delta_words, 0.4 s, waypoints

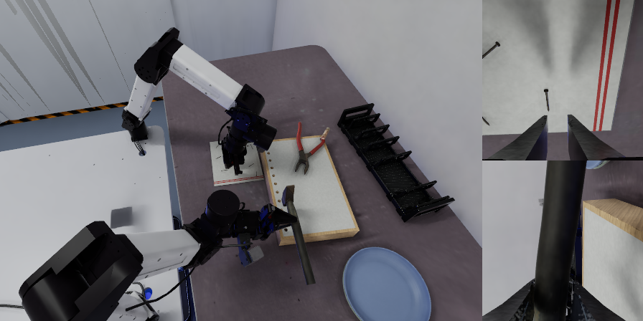R 117 585 233, 97 20 13, -21 98 5, 21. L -43 673 451, -27 96 -6, 14 -3 -99, 12. Camera 719, 0 82 57, 100 0 0

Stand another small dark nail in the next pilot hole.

R right 1 up 1 tipaway 0 close 21 L left 6 down 12 away 6 tipaway 1 ccw 2 tipleft 5 close 1
